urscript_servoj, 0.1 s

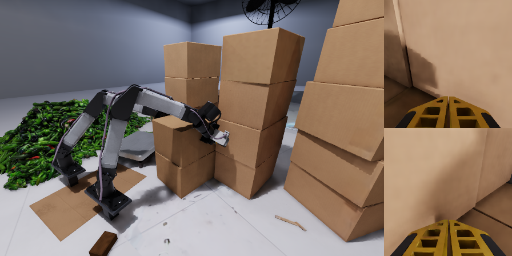R joints -39 110 86 -21 -17 72, 442 -469 267, 71 -18 -68, -66 16 -73, 0. L joints -43 133 114 -16 -25 -107, 513 -195 275, 84 -18 -51, 50 -11 86, 0. Camera -238 -755 615, 78 50 -36, 54 -84 0
servoj([-0.6736, 1.9243, 1.5012, -0.3748, -0.2978, 1.2616]) # right
rq_move(255) # right
servoj([-0.7500, 2.3211, 1.9880, -0.2842, -0.4442, -1.8675]) # left
rq_move(255) # left

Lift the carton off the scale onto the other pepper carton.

servoj([-0.7462, 1.9014, 1.4750, -0.4149, -0.3403, 1.2137]) # right
servoj([-0.7281, 2.2279, 1.8216, -0.2116, -0.4082, -1.8354]) # left
